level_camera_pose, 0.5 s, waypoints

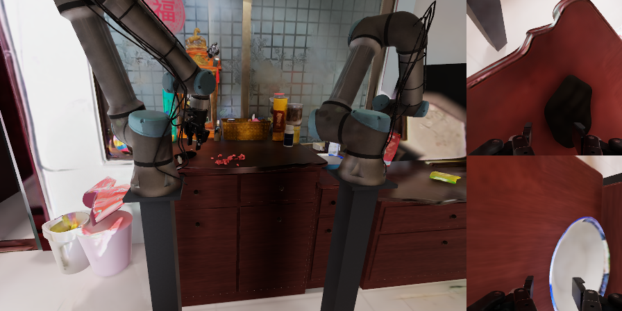R 629 376 1229, -66 75 -9, -74 -66 -9, 49. L -171 274 1009, -18 97 14, -76 -23 60, 49. Camera 445, 0 30 95, 100 -1 0
R657594557434575491426434491049 L457568502482597514424477560049

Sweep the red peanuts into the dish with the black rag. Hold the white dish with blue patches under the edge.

R651601557434575491426433491035 L455578504482597514423477560050
